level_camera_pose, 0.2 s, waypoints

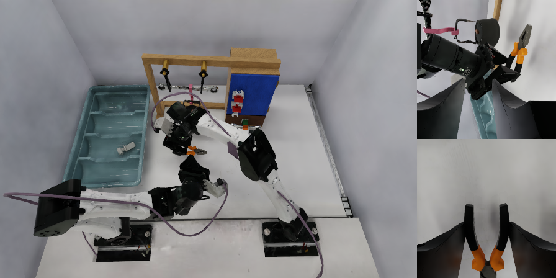R -112 872 501, -49 87 6, 17 3 98, 56. L -48 751 378, 32 24 92, 11 95 -29, 37. Camera 942, 1 85 53, 100 -1 0
R472718375451587506517503598056 L488688344532524592511595471037

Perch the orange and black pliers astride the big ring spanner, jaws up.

R472717376451587507518502598015 L496686341532517593500598482037
